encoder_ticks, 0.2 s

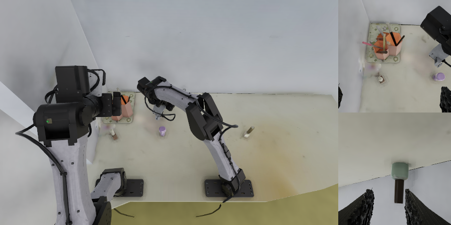R joints 43 134 112 -68 41 -94, 403 -1 80, 44 -48 -75, 69 72 -5, 33. L joints 5 57 95 -85 3 2, 199 241 363, 67 1 -74, 2 -100 1, 94. Camera -141 44 856, 52 -2 -85, 0 -100 3
2543,3567,3321,1269,2515,977,33,2106,2701,3131,1078,2086,2073,94

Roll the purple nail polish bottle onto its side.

2592,3501,3301,1188,2448,1051,33,2220,2652,3148,1073,2183,2165,94
